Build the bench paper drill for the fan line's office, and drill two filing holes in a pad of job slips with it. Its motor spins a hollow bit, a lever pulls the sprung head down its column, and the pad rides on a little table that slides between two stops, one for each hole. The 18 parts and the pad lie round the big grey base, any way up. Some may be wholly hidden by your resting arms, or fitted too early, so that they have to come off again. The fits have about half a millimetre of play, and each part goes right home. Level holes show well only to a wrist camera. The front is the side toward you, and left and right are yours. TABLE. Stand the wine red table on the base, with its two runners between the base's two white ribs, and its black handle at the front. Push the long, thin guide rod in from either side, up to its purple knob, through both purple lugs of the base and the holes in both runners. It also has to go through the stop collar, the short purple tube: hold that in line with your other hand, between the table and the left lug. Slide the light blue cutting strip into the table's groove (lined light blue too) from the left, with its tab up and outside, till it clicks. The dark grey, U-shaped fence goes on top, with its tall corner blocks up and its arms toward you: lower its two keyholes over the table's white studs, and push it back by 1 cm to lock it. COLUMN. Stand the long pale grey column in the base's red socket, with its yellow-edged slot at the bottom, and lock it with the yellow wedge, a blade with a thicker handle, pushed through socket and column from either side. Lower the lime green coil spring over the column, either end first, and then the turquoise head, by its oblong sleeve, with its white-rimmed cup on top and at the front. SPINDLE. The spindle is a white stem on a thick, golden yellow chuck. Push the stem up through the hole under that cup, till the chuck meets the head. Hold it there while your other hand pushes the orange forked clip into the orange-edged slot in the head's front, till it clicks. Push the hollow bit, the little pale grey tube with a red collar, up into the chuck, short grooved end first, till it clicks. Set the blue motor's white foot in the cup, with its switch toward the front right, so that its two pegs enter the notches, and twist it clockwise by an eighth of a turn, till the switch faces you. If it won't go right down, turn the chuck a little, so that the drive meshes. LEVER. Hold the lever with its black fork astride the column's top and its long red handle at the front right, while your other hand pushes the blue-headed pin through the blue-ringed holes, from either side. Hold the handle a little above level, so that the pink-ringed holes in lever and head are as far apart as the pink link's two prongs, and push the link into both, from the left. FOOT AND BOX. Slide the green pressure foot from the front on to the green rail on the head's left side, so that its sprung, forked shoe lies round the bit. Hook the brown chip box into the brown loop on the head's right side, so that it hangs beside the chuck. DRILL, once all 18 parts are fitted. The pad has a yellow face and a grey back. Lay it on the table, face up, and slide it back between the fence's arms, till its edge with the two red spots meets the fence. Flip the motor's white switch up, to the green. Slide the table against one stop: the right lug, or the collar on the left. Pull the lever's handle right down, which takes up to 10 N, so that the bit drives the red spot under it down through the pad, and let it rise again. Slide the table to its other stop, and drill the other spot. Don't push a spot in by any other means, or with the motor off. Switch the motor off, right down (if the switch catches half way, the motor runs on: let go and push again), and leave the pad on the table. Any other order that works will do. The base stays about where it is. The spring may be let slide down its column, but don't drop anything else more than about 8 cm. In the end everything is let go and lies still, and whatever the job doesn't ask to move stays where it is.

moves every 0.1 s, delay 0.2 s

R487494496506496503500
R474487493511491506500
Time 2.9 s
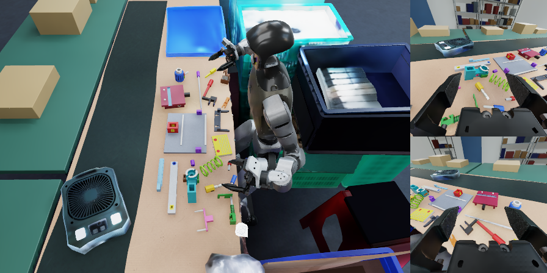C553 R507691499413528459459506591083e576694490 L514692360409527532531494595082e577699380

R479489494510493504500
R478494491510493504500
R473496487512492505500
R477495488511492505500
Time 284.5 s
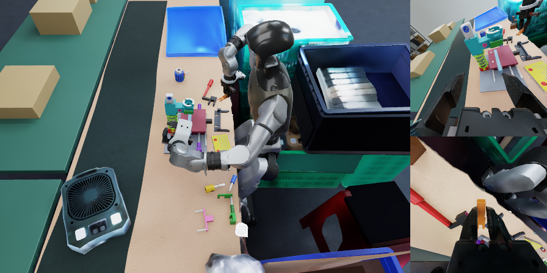C553 R525726485500600500563500422013e545660513 L472691404485542589593537498070e525673362

L508510489491503509500e508493492
L507508490492502507500e507492493
L508509491492503507500
L508509491492503507500
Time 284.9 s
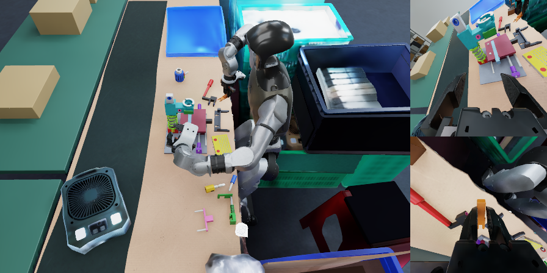C553 R525726485500600500563500422013e545660513 L475694400483551585588546490063e527672360

L509512489490503508500
L507510491491502506500
L508510491491502506494
L508511490490503506494
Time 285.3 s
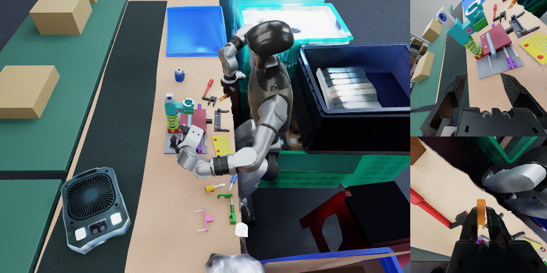C553 R525726485500600500563500422013e545660513 L478697397481557580583552483063e530670358

L510513488489504506500
L507509491491503505500
L508509490491503505500
L508510490490503505500
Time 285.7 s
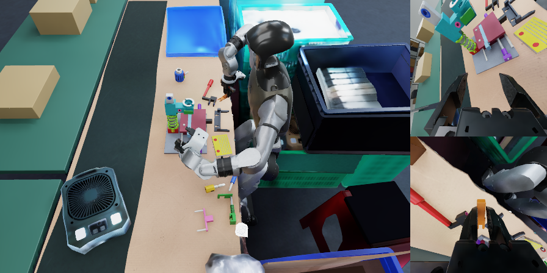C553 R525726485500600500563500422013e545660513 L480701394480564574579556473058e532669356

L510512488489503506500
L507509491491503504500
L508509491491503504495
L507509490490504505495
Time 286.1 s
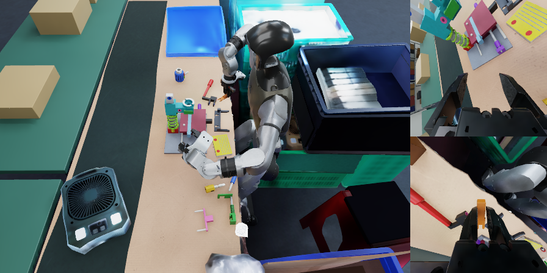C553 R525726485500600500563500422013e545660513 L483703391479570568574557465058e535667355

L510511489488504506500
L506508491491503504500
L507508491491503504500
L507508489490503504500
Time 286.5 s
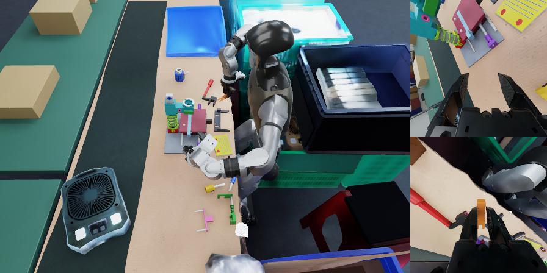C553 R525726485500600500563500422013e545660513 L486707388478577559568556453053e537665353

L510510488488505505500
L506507491491503503500
L506507490491503503495
L507508488489503503495
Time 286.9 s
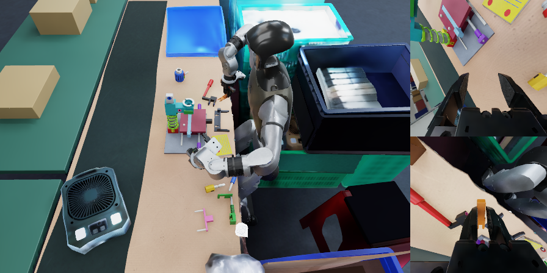C553 R525726485500600500563500422013e545660513 L489710385477583551563553443053e540663352

L509510485486504504500
L506506490491503503500
L506506489491503503500
L507507488489504503500
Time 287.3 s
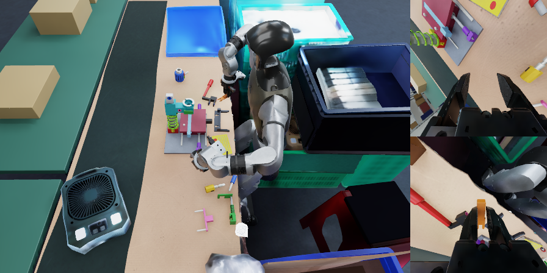C553 R525726485500600500563500422013e545660513 L491712382476587542558548434049e542661352

L509509485486505503500
L509509485486505503495
L509509484485505503495
L509508484485505502500
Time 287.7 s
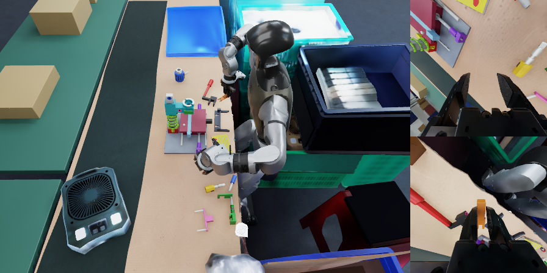C553 R525726485500600500563500422013e545660513 L494715379476591532551540424047e544659351

L508507485486505502500
L507507485487504502500
L507506485488504501500
L506505486490503501500
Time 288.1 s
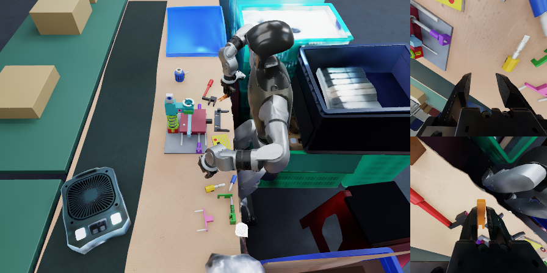C553 R525726485500600500563500422013e545660513 L497717375475595520544529415044e546657351

L506505487490503501500
L506505487491503500500
L506505488491503500500
L506505488492502500500
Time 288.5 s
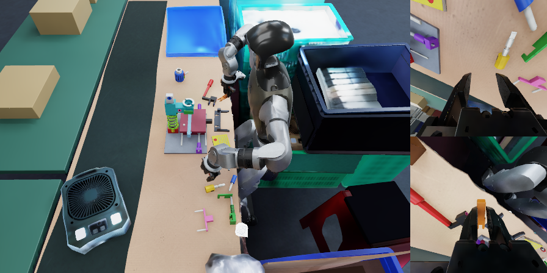C553 R525726485500600500563500422014e545660513 L499718372474596511539521410044e547655351

L506505489492501499500
L505504489493501499500
L505504490494501499500
L504504491494501500500
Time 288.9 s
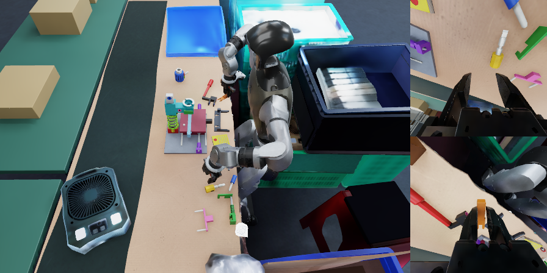C553 R525726485500600500563500422014e545660513 L500719370474596505536515408044e547655351

L504504490494500500500
L505504490494500499500
L505505489494501499500
L505505489494501499500
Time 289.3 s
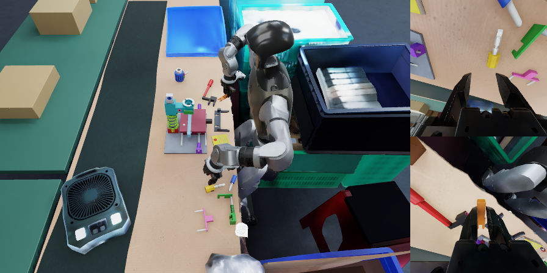C553 R525726485500600500563500422014e545660513 L501720369474596501534510406044e548655351

L505505489494501499500
L505504489494501499500
L505504489493501499500
L505504489494500499500
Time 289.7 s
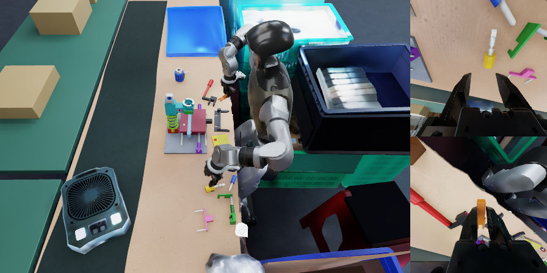C553 R525725485500600500563500422014e545660513 L501721367474596497531506405044e548655351

L504504491495500499500
L504503493497499499500
L503502494
L503502495
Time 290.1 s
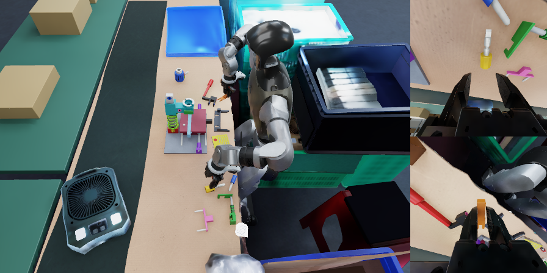C553 R525725485500600500563500422014e545660513 L502722366473596493530502405044e548655351

L503502494
L503502495
L502502495
L501501496
L501500498
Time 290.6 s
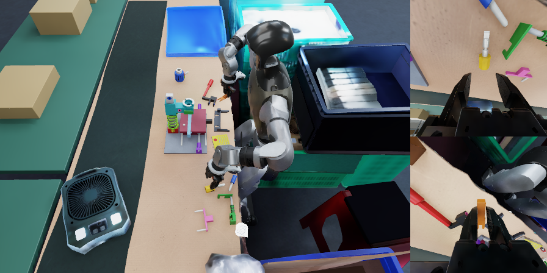C553 R525725485500600500563500422014e545660513 L502722365474596493530501405044e548655351

hold
hold
hold
hold
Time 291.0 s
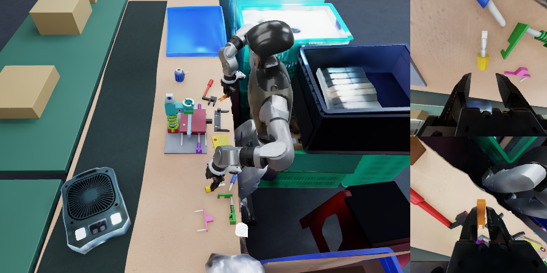C553 R525725485500600500563500422014e545660513 L503722365474596492531500405044e548655351

L499506500
L497512499500501501500
L495516499
L496512499
L496511499
L496511498
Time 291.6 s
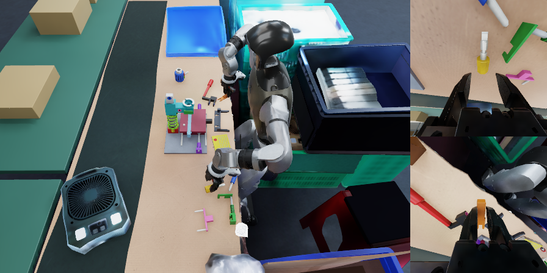C553 R525725485500600500563500422014e545660513 L502726364474596492530500405044e547658351

L496510499
L497509499
L497509500
L497510500
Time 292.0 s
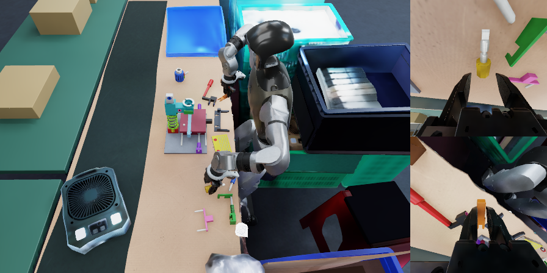C553 R525725485500600500563500422014e545660513 L501730364474596491530500405044e546661351

L498506500
L499503500
hold
hold
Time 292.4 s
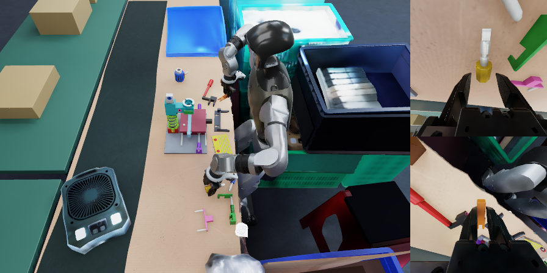C553 R525725485500600500563500422014e545660513 L500732363474596491530500405044e545662351

L499501501500500500460
L499500501500500500460
L499500501500500501471
L499500501500500501477
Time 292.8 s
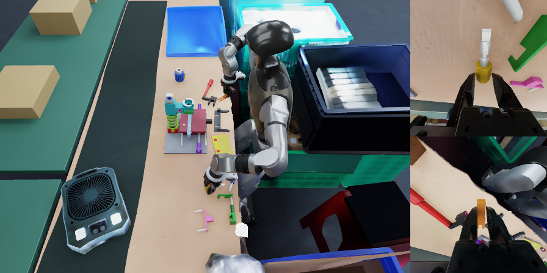C553 R525725485500600500563500422014e545660513 L500732364474596492530500405024e545663351

L499500500500500501477
L499500499500500500477
L501494501
L503488501
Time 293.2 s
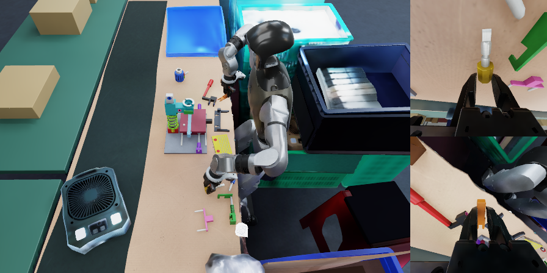C553 R525725485500600500563500422014e545660513 L500732363473596491531500405024e546662351

L502486502
L501485505
L501484505
L501485503
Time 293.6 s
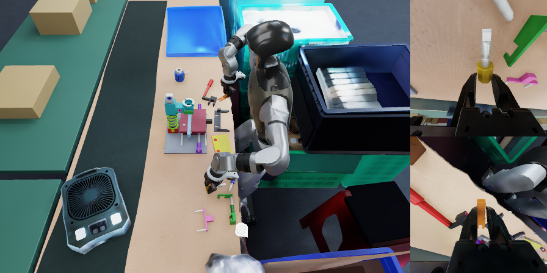C553 R525725485500600500563500422014e545660513 L501729363474596491530499405024e546660351

L500490504
L500495504
L499497503
L499497501
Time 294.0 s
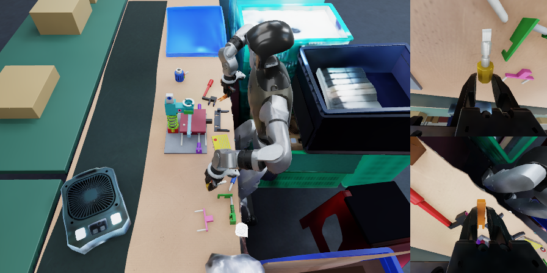C553 R525725485500600500563500422014e545660513 L501726364474596491530499405024e547657351

L499497501
L499498501
L499498502
hold
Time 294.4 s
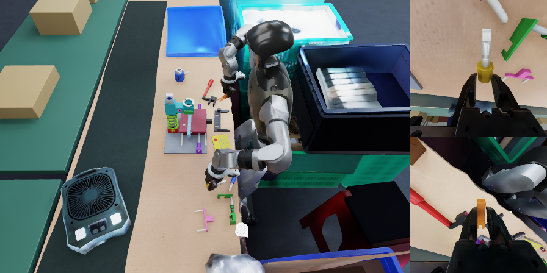C553 R525725485500600500563500422014e545660513 L501725363474596491530499405024e547657351

hold
hold
hold
R497498494498502501490 L499499504502500500490
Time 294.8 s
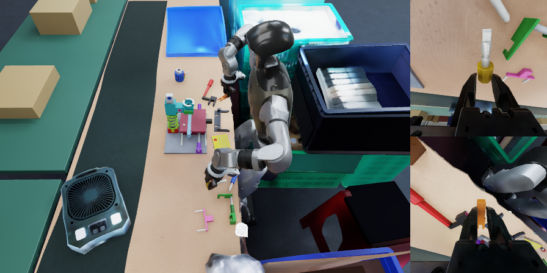C553 R525725485500600500563500422014e545660513 L501725364473596492530500405024e547657351

R495496489496503502490 L497497509504499501490
R494494485495503502490 L496496512506499501490
R494494485494503502490 L496496514507498501490
R494494484493503501490 L496496514508498501490
R494494483493503501490 L496497514508498500490
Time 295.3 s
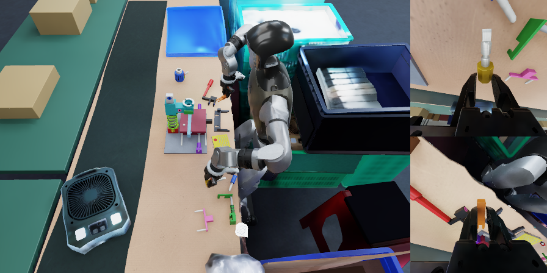C553 R522724481496600495560498420014e544660513 L500723367473596496531505405024e547657351

R494495487495502502490 L497498511506499500490
R496496488495503501490 L497499511506499500490
R495496487495504501490 L497499510506499500490
R493494484494504501490 L495499512507499501490
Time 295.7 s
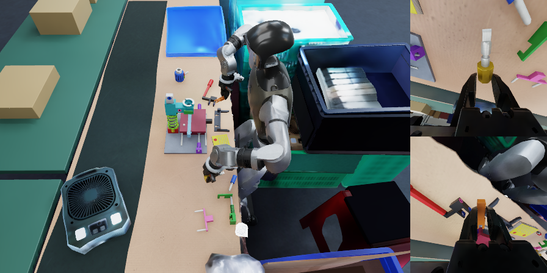C553 R520722477494599490558495419014e543661512 L500722371473596503532512406024e546657351

R494495483493504501490 L495499513507499501490
R494495483493503500490 L495499513507498501490
R493495483493503501490 L494498513508498501490
R494495485494503501490 L494498511507498501490
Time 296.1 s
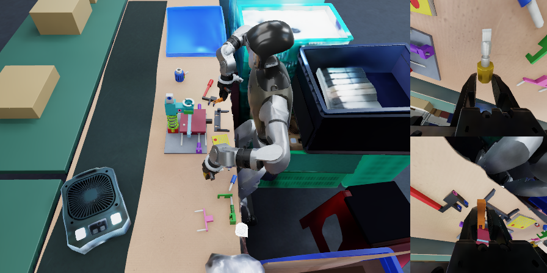C553 R518720472492598483555491417014e541662512 L499722375472596510533519408024e546658351

R495495486494504500490 L494498511507498501490
R494494484494504500490 L495498512507498500490
R493493484494504500490 L494498512507498500490
R494493484494504500490 L494498512507498501490
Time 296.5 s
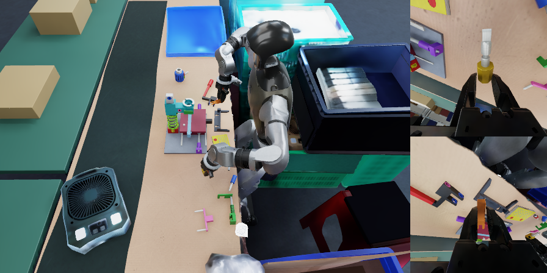C553 R515718467489597478552487416014e540663512 L497721379472594516535526410024e545659351

R494494484494504500490 L495498511507499501490
R494494483494504500490e494511497 L495497512507498501490
R493493483494504500490 L495498512507498500490
R495494488495502500490 L496498509506499500490
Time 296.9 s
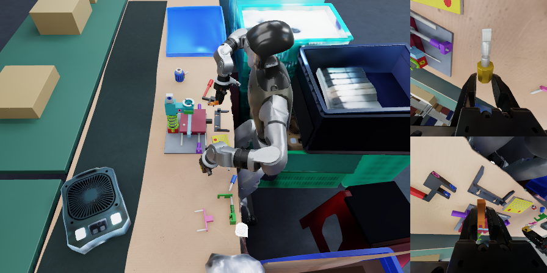C553 R513716462487595473549482414014e537665511 L496721382471593523536533412024e544661351

R494493489496503500490 L495498509506499501490
R495493487495503499490 L495497510506499501490
R494492484494504499490 L495497512507499501490
R495492484495504499490 L494497512507498500490
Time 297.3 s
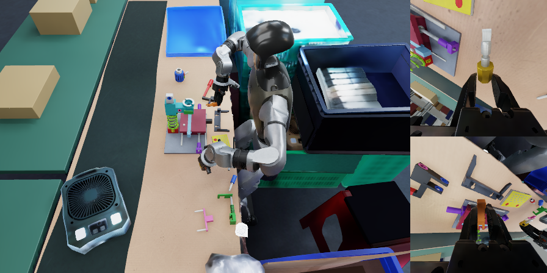C553 R511714458486594469546478414014e535667510 L495720385470591528536538415024e544662351

R494492484495504499490 L494496511507498501490
R495492483495503499490 L494496511507498501490
R495492484495503498490 L494496511507498501490
R496493487496503499490 L495498510506498500490
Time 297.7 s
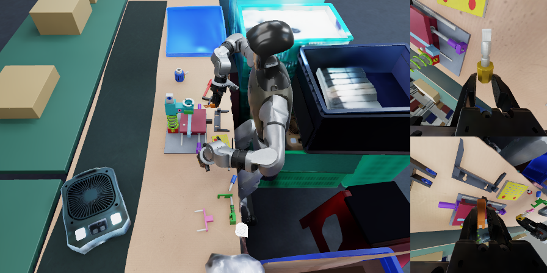C553 R508712453485592464542473413014e532669508 L493719388470589534537544418024e543663352

R496493488497503498490 L495497510506498500490
R496492486497503498490 L494496510507498501490
R496490483496504497490 L494495510508499501490
R496491484497504497490 L494494511508499501490
